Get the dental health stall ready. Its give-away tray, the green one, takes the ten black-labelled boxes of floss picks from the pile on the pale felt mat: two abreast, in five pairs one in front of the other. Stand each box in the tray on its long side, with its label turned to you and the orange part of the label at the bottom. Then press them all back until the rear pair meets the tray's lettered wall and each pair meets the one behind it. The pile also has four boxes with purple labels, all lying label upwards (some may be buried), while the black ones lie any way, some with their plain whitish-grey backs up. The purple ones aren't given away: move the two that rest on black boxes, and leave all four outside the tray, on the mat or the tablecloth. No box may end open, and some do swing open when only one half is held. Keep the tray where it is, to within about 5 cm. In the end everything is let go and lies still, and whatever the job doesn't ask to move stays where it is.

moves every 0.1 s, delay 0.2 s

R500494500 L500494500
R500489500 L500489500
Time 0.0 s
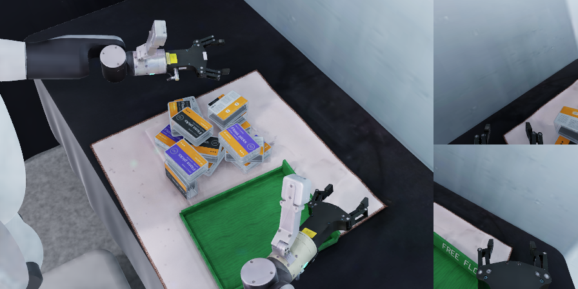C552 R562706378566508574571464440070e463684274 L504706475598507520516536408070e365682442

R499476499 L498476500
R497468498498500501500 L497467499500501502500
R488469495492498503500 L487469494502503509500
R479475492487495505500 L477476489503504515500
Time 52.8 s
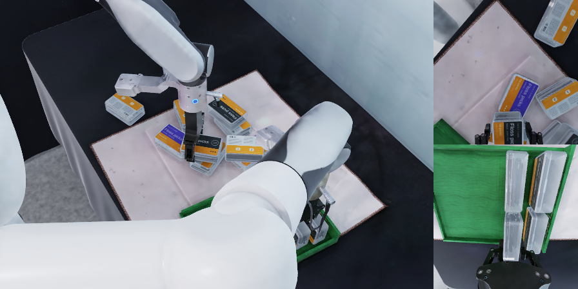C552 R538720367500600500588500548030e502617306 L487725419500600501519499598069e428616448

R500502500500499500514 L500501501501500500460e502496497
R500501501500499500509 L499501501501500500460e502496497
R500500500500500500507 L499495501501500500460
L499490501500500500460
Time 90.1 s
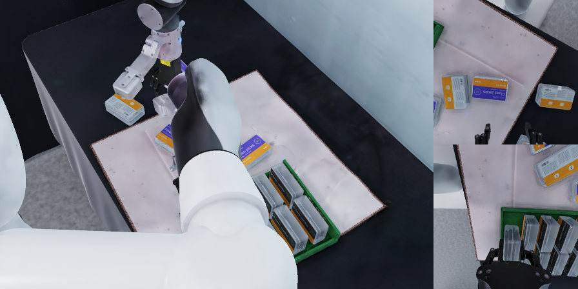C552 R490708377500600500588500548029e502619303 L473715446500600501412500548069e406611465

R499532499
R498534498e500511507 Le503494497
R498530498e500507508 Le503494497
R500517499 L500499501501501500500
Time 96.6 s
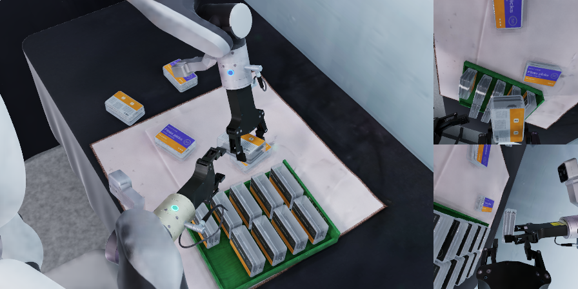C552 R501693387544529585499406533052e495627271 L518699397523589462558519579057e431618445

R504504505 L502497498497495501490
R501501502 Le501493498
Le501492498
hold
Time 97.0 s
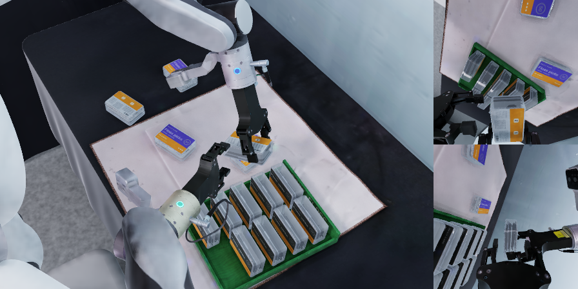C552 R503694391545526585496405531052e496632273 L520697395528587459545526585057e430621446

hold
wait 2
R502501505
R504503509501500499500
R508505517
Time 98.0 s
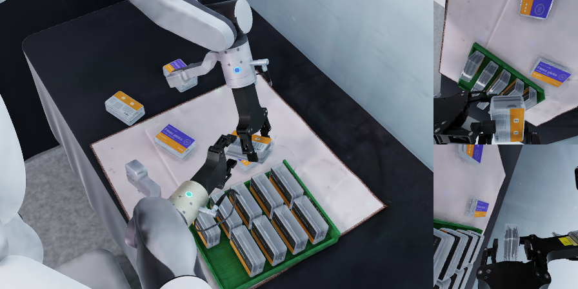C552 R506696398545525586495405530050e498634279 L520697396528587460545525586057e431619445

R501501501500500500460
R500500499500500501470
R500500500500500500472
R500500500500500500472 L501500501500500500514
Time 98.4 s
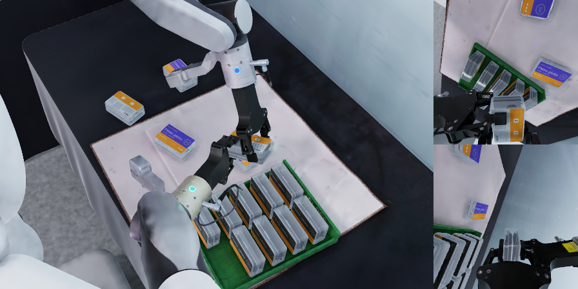C552 R507697400545525586495405531029e498636281 L520696395527587459545526585057e431617445

R500500499500500500472 L501500501500500500514
R501503498 L499496502500499500512
R503507496 L498492505
R503512491498501503490 L494484511500498500500e492484507
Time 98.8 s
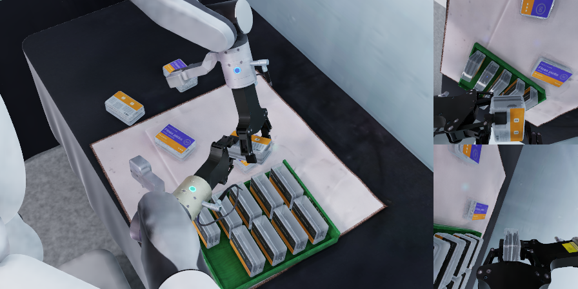C552 R507697400545525586495405531029e498636281 L520696395527587459545526585067e431616445

R503514486496502506490 L491479516500497501500e488480511
R500509479491504514490 L488485526502493500500
R498504475487505521490 L486493529502489500500
R496495468482509527490 L480497535501485501500
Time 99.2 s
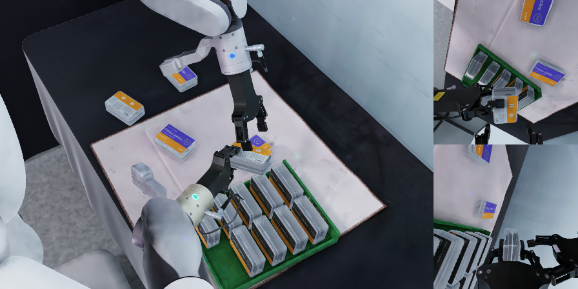C552 R508703396544534583504407536029e497635278 L517690400529587460542526587069e427612449

R496493461477513532490 L477498540501482501500
R495489460475517532490 L475499545500480500500
R497489459473520530490 L473500546500480500500
R496491462472520526490e507483518 L474501545500480500500
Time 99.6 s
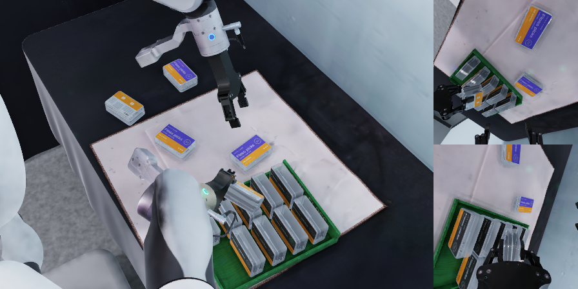C552 R504707382532571563543430557029e495625270 L511689412535588468523525594069e417610458

R497492466473520522490e510485528 L476500541499481499500
R496498474478517516490 L481500532499486499500
R499502481482512510490 L485500525500489499500
R499506488489507506490 L491500514500494500500
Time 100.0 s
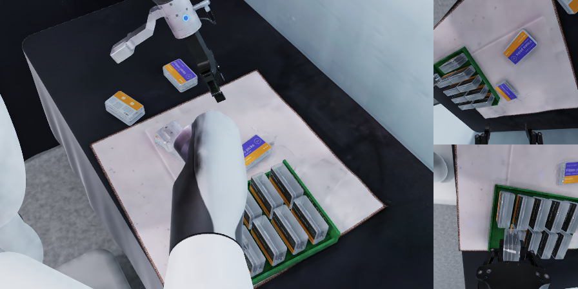C552 R501705362507599515582486555029e497617276 L500689431544588480494525597069e400609467

R501507495495504502490 L495500508500497500500
R499505497 L498500503
R499503498 L498501501
Re500494502 L499501501
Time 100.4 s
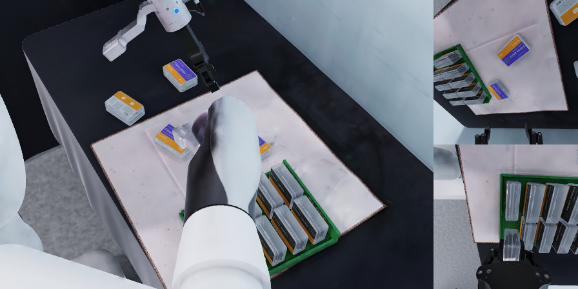C552 R501707358501600501588499548029e499615283 L497689436546587483486526596069e394609469

Re500494502
hold
hold
hold
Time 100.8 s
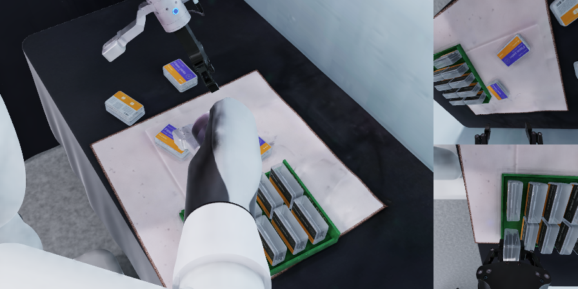C552 R500708357500600500588500548029e499614284 L496689436546587483486526596069e394609469

hold
R499504502
R498508503
R497520502
R498530502
R496533500
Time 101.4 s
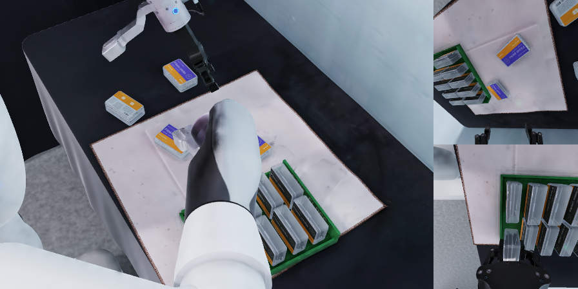C552 R501710358501600500588499548029e500615285 L496689436546587483486526596069e394609469

R496531500e503512509
R497520499e502505508
R499511498
R500504500500499500514
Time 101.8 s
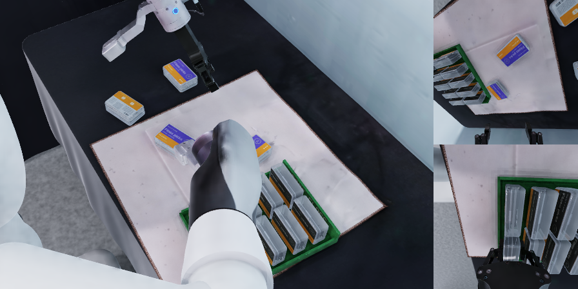C552 R500722359500600500588499548029e501621288 L496689436546587484486526596069e394610469

R499502500500499500509
R499501499500500500507
R499500499
R499492499e499489502
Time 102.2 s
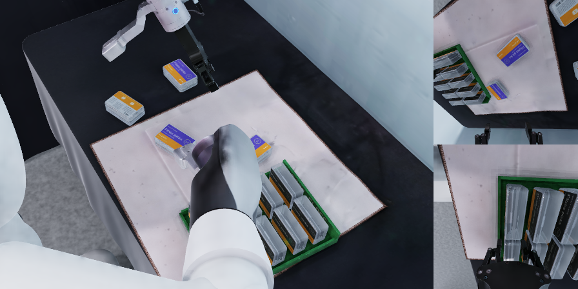C552 R500724359500600500588499548038e501621289 L496689436546587484486526596069e394610469

R500484499e499484500
R501475501500494498532
R499472500500489498532
R497481500501478496521
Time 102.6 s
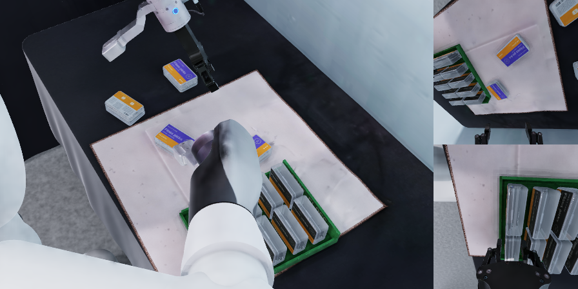C552 R500721359500600500588500548038e501618289 L496689436546587484486526596069e394610469

R496491500502470494505
R491498498500461493500
R490500498500454492500
R489501498498451491500e498494498
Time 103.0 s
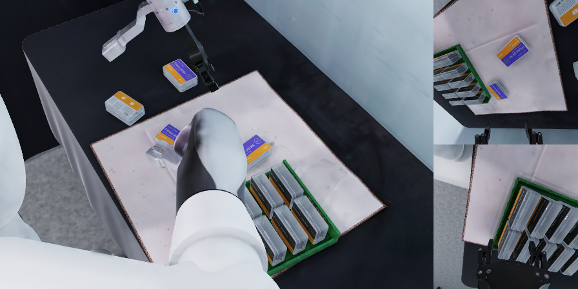C552 R498713359506600503563494577069e499609288 L496689436546587484486526596069e394610469

R489501497497452489500e499500496
R487503499496456491500
R488503497495459491500
R493503499496468492500e501506498
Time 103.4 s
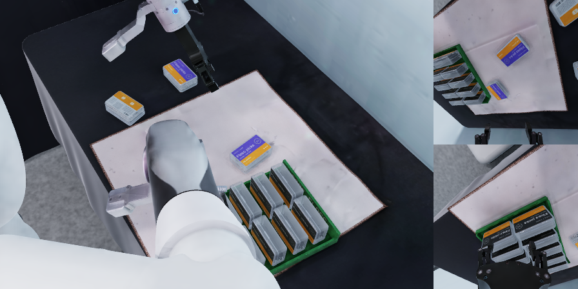C552 R495713359516598509504490599069e498605288 L496689436546587484486526596069e394610469

R494504498496477494500e503515494
R494507499498488498500
R495507499499495499500
R498504500e502515493
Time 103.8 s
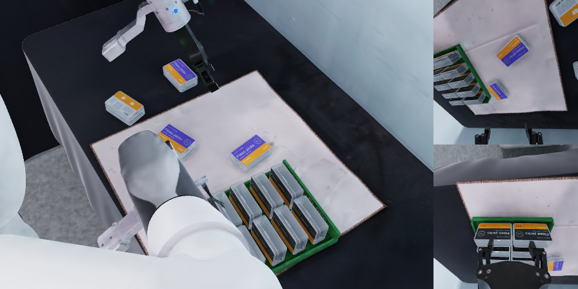C552 R492715358523597512455500589069e498607288 L496689436546587484486526596069e394610469

R498502499e502517489
R497502500
hold
hold
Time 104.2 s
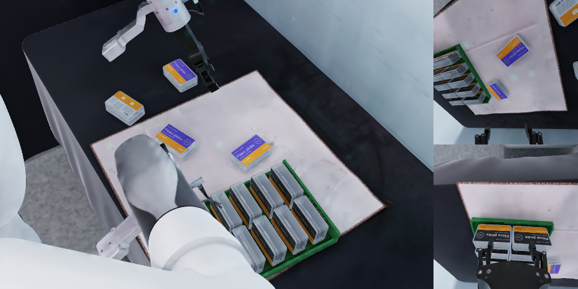C552 R491716358523596512452501588069e499611287 L496689436546587484486526596069e394610469

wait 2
R500505500
R500510500
R500521499
R499530498e504526502
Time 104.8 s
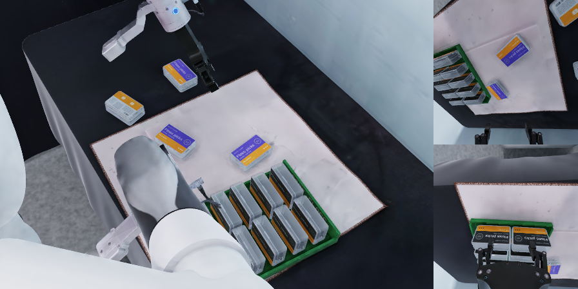C552 R491717359523596512452500588069e500613287 L496689436546587484486526596069e394610469

R498529497e503528499
R497524498
R502513501
R506505503
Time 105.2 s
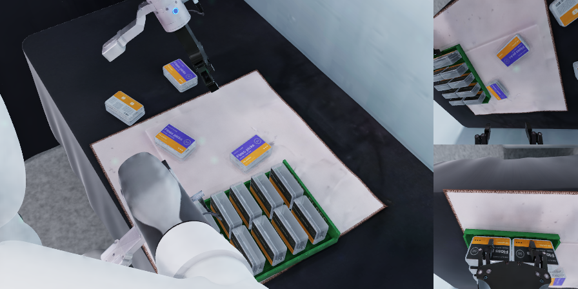C552 R491727358524596512452501588069e501620288 L496689436546587484486526596069e394610469

R511501506e500506497
R515500508e500506497
R518501509
R520501510
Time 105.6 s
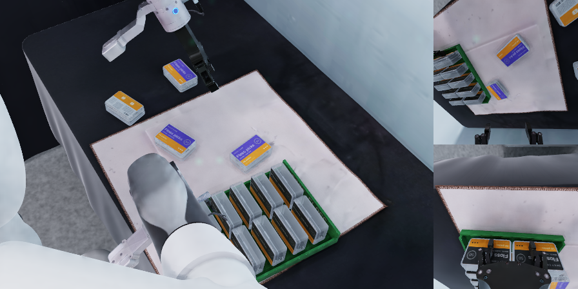C552 R495729360523597512452501588069e501622289 L496689436546587484486526596069e394610469

R521501512
R521502512
R521501512
R521500511
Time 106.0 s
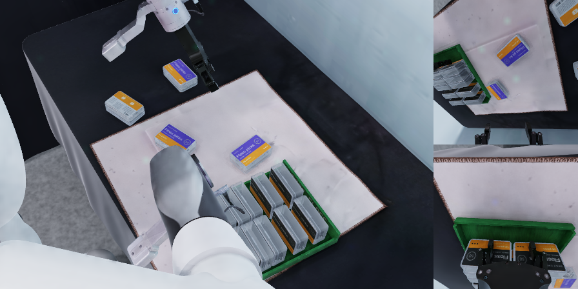C552 R503730364523597512452501588069e501623291 L496689436546587484486526596069e394610469

R520500511
R520500511
R516499509
R513499507
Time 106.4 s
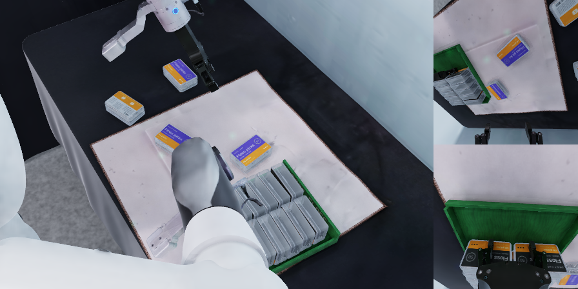C552 R510730369523597512452501588069e502623294 L496689436546587484486526596069e394610469

R507499505
R506499503
R505498502
R504498502
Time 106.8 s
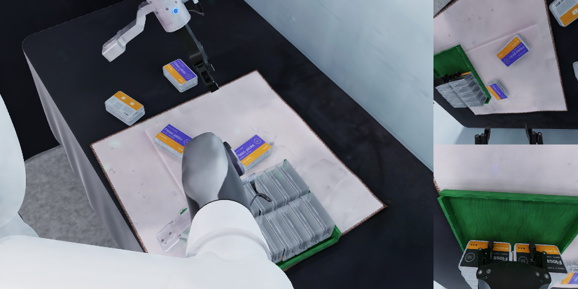C552 R514731371522597512452501588069e502623297 L496689436546587484486526596069e394610469

R498498499
R493498496
R487492493
R484487491e498498484
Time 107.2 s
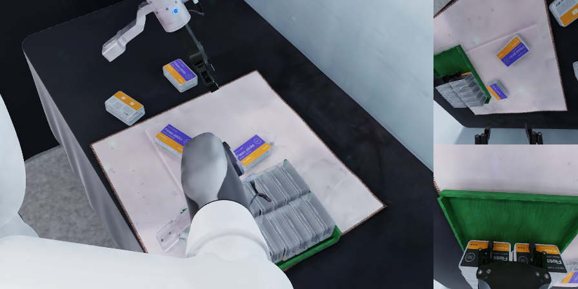C552 R513730370523597512452501588069e502623296 L496689436546587484486526596069e394610469

R489474494e497492482
R494464497
R500463500
R502468501
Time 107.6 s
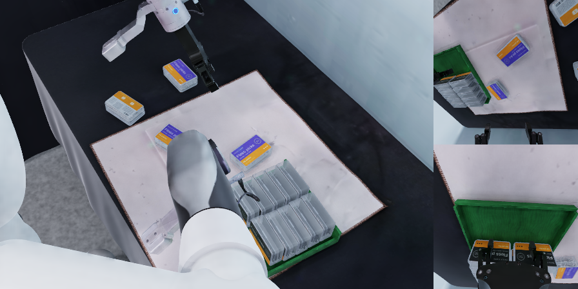C552 R508725367523597511452501588069e501622291 L496689436546587484486526596069e394610469

R501481501
R501491502
R500498500
hold
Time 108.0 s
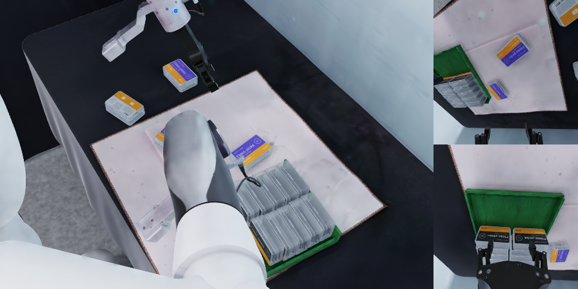C552 R508713367523596512452501588069e500617288 L496689436546587484486526596069e394610469

hold
hold
hold
hold
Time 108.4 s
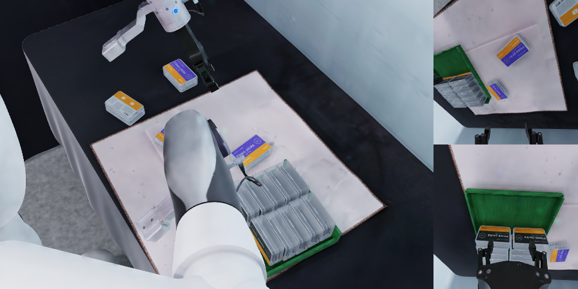C552 R508713367523596512452501588069e500617288 L496689436546587484486526596069e394610469

hold
hold
hold
hold
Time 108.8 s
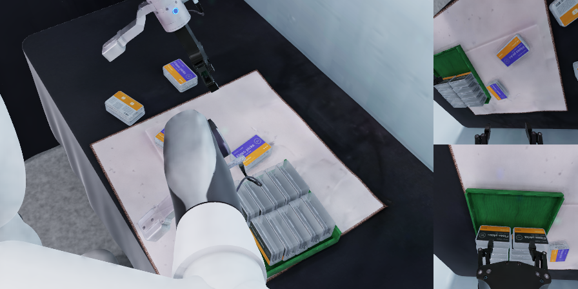C552 R508713367523596512452501588069e500617287 L496689436546587484486526596069e394610469

hold
hold
hold
hold
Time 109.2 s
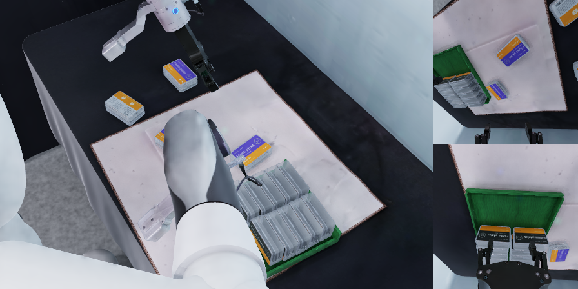C552 R508713367523596512452501588069e500617287 L496689436546587484486526596069e394610469

done
